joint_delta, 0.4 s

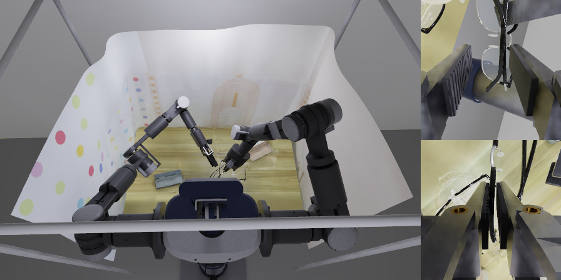R joints 42 108 109 98 -151 -28 40, 347 -79 254, 1 29 -96, 64 73 23, 6. L joints -144 -101 139 -51 -92 103 1, 373 -17 260, -70 -48 -52, -44 -28 85, 33. Camera -167 0 1419, 51 0 -86, -2 -100 -1

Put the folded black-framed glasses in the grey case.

R508513498494505491472494 L488501510548457504534501
